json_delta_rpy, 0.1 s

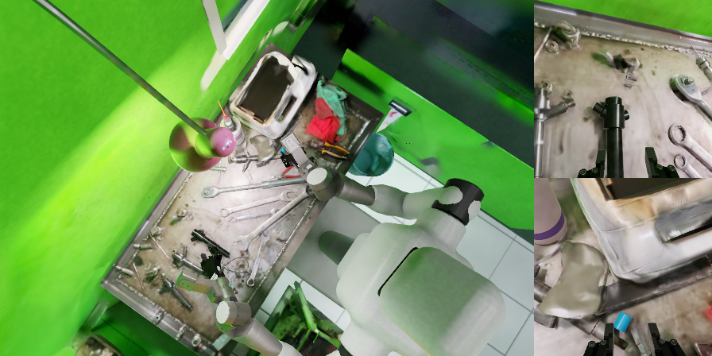R 422 -177 60, 60 -22 -77, -34 -94 1, 34. L 447 279 98, 68 -24 -69, -1 -94 33, 39. Camera 358 28 1212, 6 -7 -100, -82 -57 -1

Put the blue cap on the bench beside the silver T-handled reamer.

{"right": {"position": {"x": 5.3, "y": -1.3, "z": -5.6}, "rotation": {"roll": 1.2, "pitch": -0.5, "yaw": -3.5}, "grip": 0.39}, "left": {"grip": 0.58}}
